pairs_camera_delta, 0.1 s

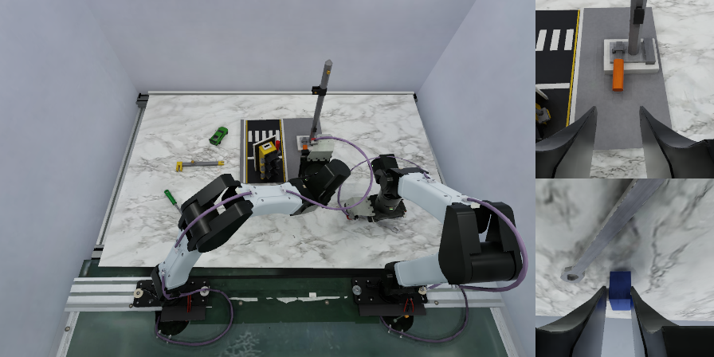R 390 109 875, 18 45 87, -14 -87 48, 20. L 134 -59 874, 0 -71 70, 100 -2 -1, 38. Camera 840, 0 -49 -87

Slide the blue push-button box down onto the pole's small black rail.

R: position x=+0 y=-2 z=-4 rotation rx=+0.4 ry=+0.1 rz=-0.1 grip=-19 | L: position x=+0 y=+0 z=+0 grip=+1
